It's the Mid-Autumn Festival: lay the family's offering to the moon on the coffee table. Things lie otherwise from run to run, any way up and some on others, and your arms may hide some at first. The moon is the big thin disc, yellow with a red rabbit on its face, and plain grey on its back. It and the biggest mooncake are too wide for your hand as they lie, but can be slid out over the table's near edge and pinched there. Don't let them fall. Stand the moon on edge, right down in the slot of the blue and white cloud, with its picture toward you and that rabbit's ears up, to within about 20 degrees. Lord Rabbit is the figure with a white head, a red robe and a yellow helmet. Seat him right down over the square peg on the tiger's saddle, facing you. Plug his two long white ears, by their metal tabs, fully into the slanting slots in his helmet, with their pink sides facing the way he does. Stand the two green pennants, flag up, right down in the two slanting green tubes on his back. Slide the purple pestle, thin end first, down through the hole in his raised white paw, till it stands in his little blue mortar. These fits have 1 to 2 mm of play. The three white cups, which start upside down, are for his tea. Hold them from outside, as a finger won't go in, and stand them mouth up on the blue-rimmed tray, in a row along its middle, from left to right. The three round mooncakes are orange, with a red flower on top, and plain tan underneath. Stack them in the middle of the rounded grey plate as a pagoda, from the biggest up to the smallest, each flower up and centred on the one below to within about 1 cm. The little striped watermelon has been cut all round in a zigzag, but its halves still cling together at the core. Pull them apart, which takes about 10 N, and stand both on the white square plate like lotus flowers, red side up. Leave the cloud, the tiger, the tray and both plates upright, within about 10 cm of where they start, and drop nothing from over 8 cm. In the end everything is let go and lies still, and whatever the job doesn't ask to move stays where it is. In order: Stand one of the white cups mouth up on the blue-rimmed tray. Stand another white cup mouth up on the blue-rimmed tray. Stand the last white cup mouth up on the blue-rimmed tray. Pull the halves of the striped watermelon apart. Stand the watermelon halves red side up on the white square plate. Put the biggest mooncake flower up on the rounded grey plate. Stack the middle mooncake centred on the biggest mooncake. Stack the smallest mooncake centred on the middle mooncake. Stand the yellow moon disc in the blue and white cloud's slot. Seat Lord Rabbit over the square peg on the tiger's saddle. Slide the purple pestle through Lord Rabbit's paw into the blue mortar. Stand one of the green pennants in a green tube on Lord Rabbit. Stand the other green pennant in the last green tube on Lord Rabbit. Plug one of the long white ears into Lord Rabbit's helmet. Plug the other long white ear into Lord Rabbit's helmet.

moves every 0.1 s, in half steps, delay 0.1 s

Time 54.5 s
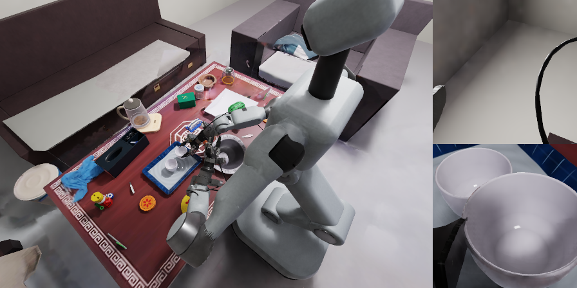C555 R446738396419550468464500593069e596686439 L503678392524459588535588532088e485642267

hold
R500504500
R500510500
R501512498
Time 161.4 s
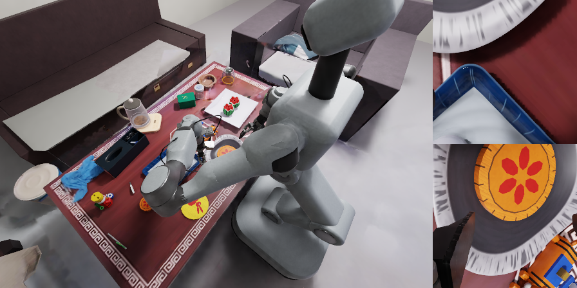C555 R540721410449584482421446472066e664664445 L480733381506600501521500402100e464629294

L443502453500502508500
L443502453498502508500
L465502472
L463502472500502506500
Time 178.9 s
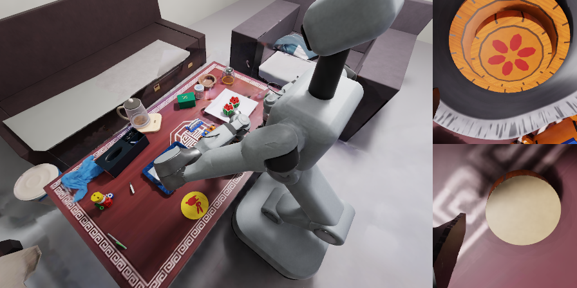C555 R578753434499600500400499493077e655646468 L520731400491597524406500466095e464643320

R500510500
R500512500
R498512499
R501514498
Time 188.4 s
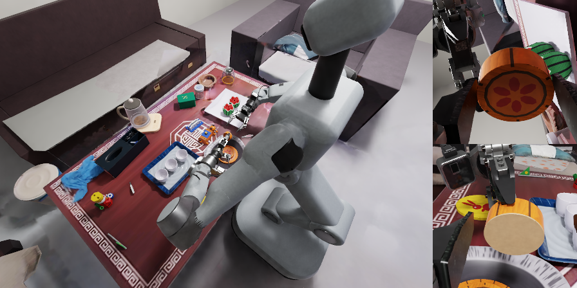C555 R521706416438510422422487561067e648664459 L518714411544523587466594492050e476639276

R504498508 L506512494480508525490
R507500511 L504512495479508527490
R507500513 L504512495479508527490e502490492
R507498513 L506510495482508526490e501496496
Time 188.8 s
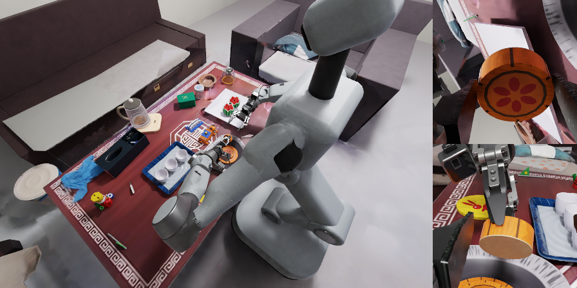C555 R523706417438510422422487561067e649664458 L519719409542546578448583479050e475635275

R507498511 L506510495482508526490
R507498513e504504493 L506512495479508527490
R507498513e505506491 L504508499479508527490
R505498512 L507508498479508527490
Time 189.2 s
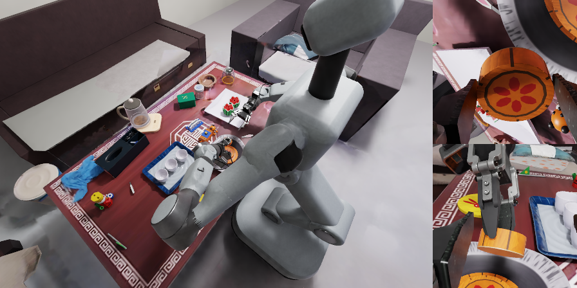C555 R524706420438510422422487561067e650664458 L519723407534566567432566470050e474635278

R505500510 L504510499481508528490
R507498513 L509510499482510526490
R510498514 L509514497480508525490
R510498516 L508514496480508525490
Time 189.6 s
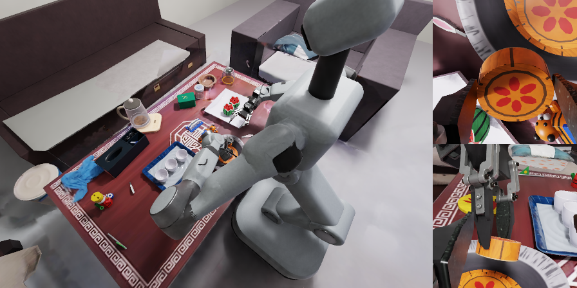C555 R526705421438510422422487561067e650663458 L518727406522581554418545464050e471638286

R510498516 L508514496480510525490
R511498518 L506514495479508527490
R511498518 L508516496477508526490
R510498516 L510518495477510526490
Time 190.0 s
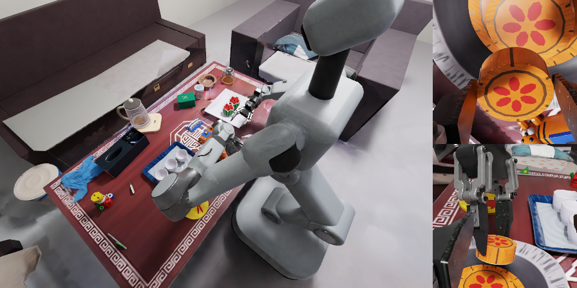C555 R528705424438510422422487561067e651662459 L519731404507592538410522463050e468644300

R510498516 L503518497479510527490
R509498513 L503522497486506517490
R505500510 L503524499493502508490
R504498508 L497524495494500506490e495496530
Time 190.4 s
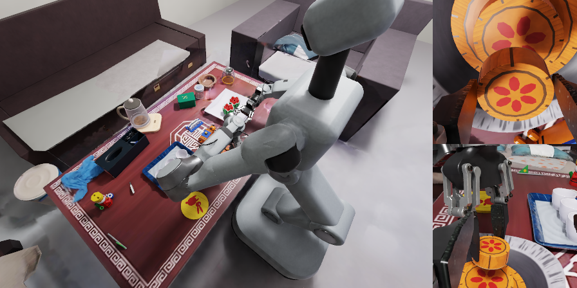C555 R530705426438510422422487561067e652661459 L519734404496596529406506466050e467648313

R503498505 L501518496494502505490e493490529
R503498505 L496514499496502505490
R503498505 L497514497
R503500505 L499514497497500503490
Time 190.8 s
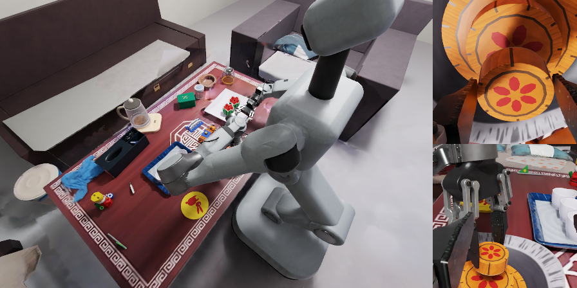C555 R530705427438510422422487561067e652661459 L519737404493596526406503466050e467648318

R501500504 L501514496497500503490e494490525
R501498504 L503512497497500503490e492486525
R501498504 L497506497
L497502497
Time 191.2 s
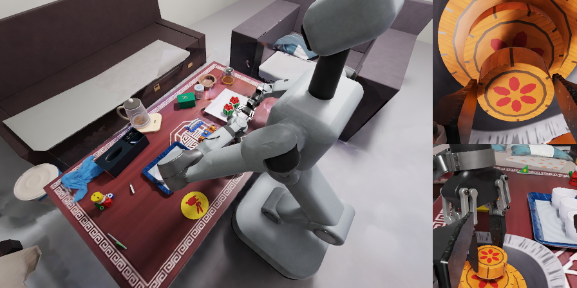C555 R530705427438510422422487561067e652660459 L519739404492597525406500467050e466647321

hold
hold
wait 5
L500506500
L500510500
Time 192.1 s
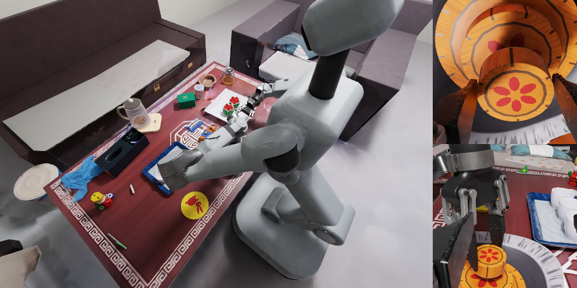C555 R530705428438510422422487561067e652660459 L519740403491597525406500466050e466647321

L502512501
L504514501
L504514501e497494510
L503512499e497492510
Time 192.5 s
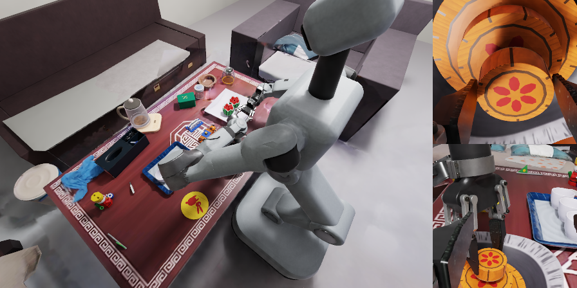C555 R530705428438510422422487561067e652660459 L519742403491597524406500466050e466647321

L500510500
L501512503
L501512503
L504510501
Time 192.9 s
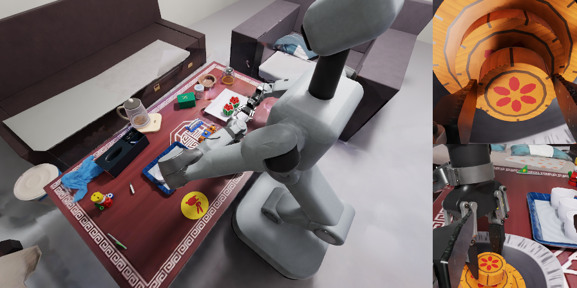C555 R530705428438510422422487561067e652660459 L519744404491597524406500466050e466647322

L504508501
L504508501
L503508499
L504508499
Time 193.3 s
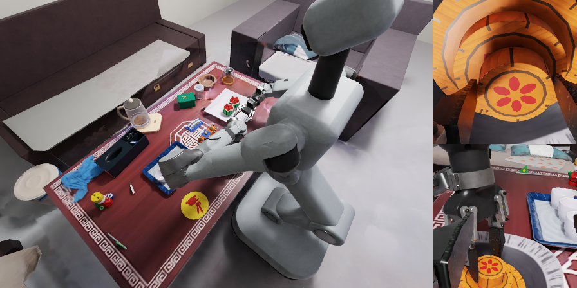C555 R530705428438510422422487561067e652660459 L519745404491596525406500466050e466647322

L500500500
hold
hold
hold
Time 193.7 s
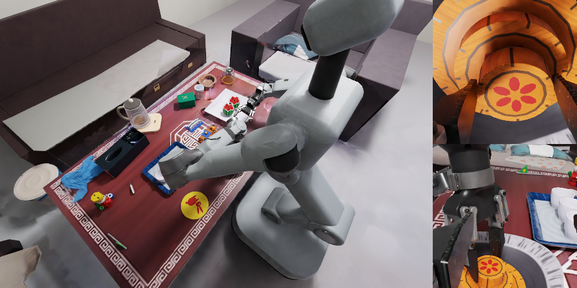C555 R530705428438510422422487561067e652660459 L519745404491597525406500466050e466647322

hold
L499500502500500500514
L499500502500500500514
L500500500502500501511
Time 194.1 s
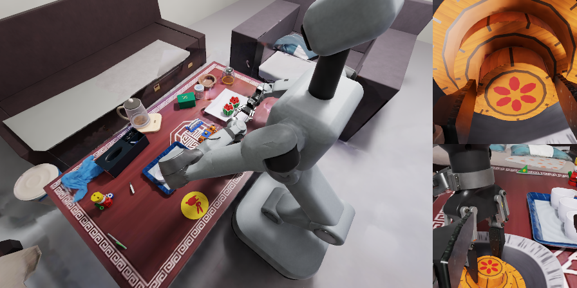C555 R530705428438510422422487561067e652660459 L518745404491597524406500466059e466647322

hold
hold
hold
hold
L504484495
